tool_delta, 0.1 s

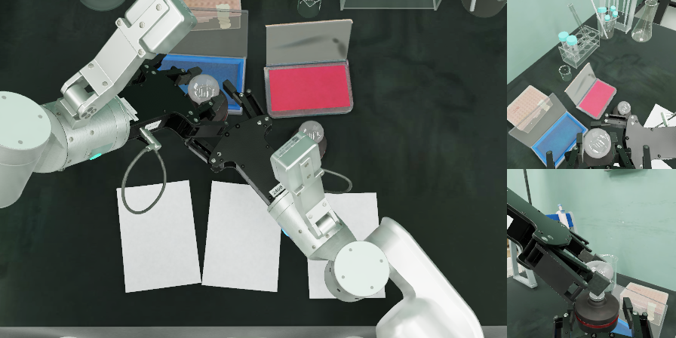R -47 680 293, -64 -3 76, 76 0 64, 60. L -55 627 291, 57 64 51, 66 1 -75, 34. Camera 859, 1 95 31, 100 -1 0

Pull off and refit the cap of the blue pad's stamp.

R493500500500497500507 L503499500500501500466
